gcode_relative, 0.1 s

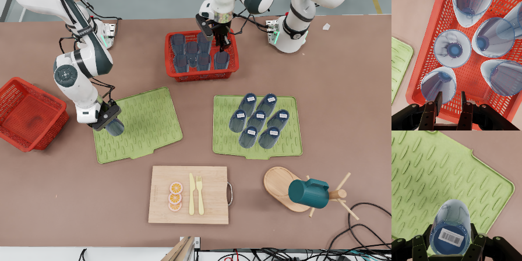R 489 -348 105, 0 0 -100, 74 -68 0, 65. L 149 146 168, 0 1 -100, -91 -42 -1, 36. Camera 891 64 1040, -35 -3 -93, 0 100 -3

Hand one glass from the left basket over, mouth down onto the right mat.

T1 G91 G1 X-0.2 Y-0.1 Z-1.6 A0.0 B0.0 C0.0 S25.2
T2 G91 G1 X0.1 Y-0.2 Z-8.0 A0.0 B0.0 C0.0 S36.3
